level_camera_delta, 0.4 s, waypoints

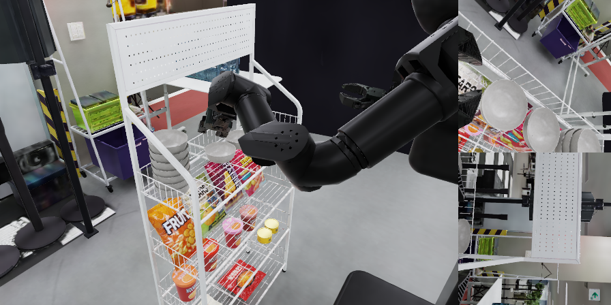R 384 369 1100, -86 -7 50, 51 -5 86, 89. L -60 473 964, -21 67 71, 97 25 5, 34. Camera 643, 0 50 87, 100 0 0

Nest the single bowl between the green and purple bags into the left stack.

L584602609499508494500
